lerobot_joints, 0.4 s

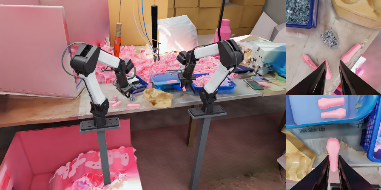R joints 21 66 40 -49 2 24, 209 -238 76, 25 6 -97, -5 -100 -7, 23. L joints -42 73 40 -39 -2 17, 194 139 64, 26 -19 -95, -85 -52 -13, 33. Camera -950 274 727, 85 -18 -50, -20 -98 0
{"right_j1.pos": 20.7, "right_j2.pos": 65.9, "right_j3.pos": 39.8, "right_j4.pos": -48.9, "right_j5.pos": 2.4, "right_j6.pos": 23.6, "right_grip.pos": 23, "left_j1.pos": -42.5, "left_j2.pos": 73.2, "left_j3.pos": 40.3, "left_j4.pos": -39.0, "left_j5.pos": -2.0, "left_j6.pos": 17.5, "left_grip.pos": 34}

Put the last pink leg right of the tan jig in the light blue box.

{"right_j1.pos": 15.6, "right_j2.pos": 96.5, "right_j3.pos": 74.6, "right_j4.pos": -59.7, "right_j5.pos": 6.4, "right_j6.pos": 75.1, "right_grip.pos": 0, "left_j1.pos": -21.4, "left_j2.pos": 81.8, "left_j3.pos": 49.8, "left_j4.pos": -46.7, "left_j5.pos": 2.3, "left_j6.pos": -10.2, "left_grip.pos": 34}
